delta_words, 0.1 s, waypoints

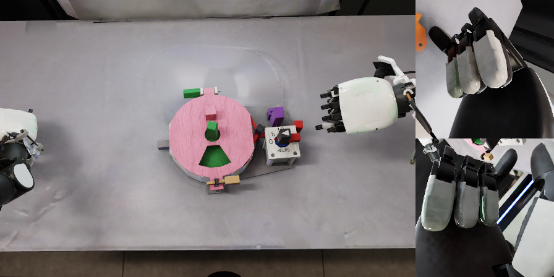R 238 704 278, -16 97 -17, 99 16 4, 16, tips 32 90 72, 37 51 75, 25 72 2, 41 69 -11, 56 66 -23. L -479 839 270, -1 100 -1, -20 1 98, 33, tips 28 -103 74, 32 -48 81, 11 -76 7, 25 -76 -5, 41 -76 -18. Camera 856, -3 94 33, 100 3 0

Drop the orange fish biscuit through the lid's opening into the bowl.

R right 0 tipaway 0 open 6t500499500i500501499m500500500 L right 1 down 7 near 1 tipaway 0 open 7t500502500i500499500
